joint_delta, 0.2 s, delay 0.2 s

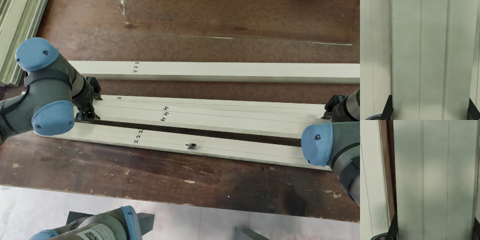R joints -81 -89 -131 -50 90 98, 411 -366 89, 0 0 -100, -100 -1 0, 54. L joints -66 -87 -132 -50 90 -67, 403 334 92, 0 -1 -100, 100 2 0, 54. Camera 164 -21 783, 31 11 -94, 13 -99 -8

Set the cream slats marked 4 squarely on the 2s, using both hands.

R501516484499500501460 L503513488497504507459
